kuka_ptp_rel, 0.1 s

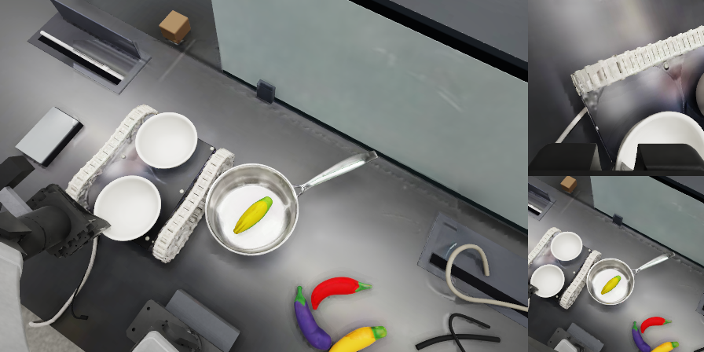R joints 82 81 47 -38 22 7, 91 234 98, 40 23 -89, 88 -34 32, 5. Camera 162 -48 668, 28 16 -95, 54 -84 2

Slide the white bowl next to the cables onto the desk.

PTP_REL {A1 5.64, A2 0.14, A3 0.50, A4 -2.54, A5 1.47, A6 6.18}
GRIP(0.0)
